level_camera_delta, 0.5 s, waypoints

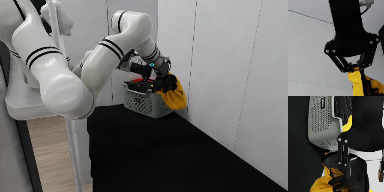R 91 117 663, 38 49 79, 33 -86 38, 10. L 69 126 711, 93 24 -30, -30 94 -17, 49. Camera 460, 0 30 95, 100 0 0

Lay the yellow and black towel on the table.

R553532433504509499490 L452519528500500501513
